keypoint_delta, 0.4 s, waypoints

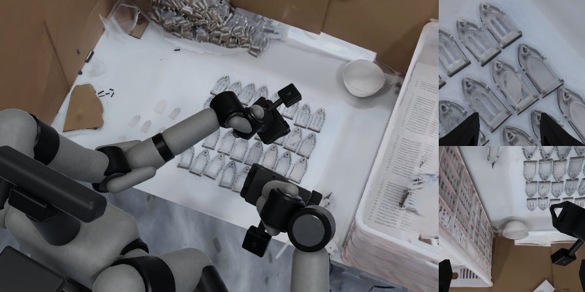R 124 939 458, 29 83 49, -87 1 49, 89. L 154 1159 752, 57 75 32, 47 2 -88, 41. Camera 1270, 0 86 51, 100 0 0

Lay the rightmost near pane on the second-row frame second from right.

L500499500504499493501501501
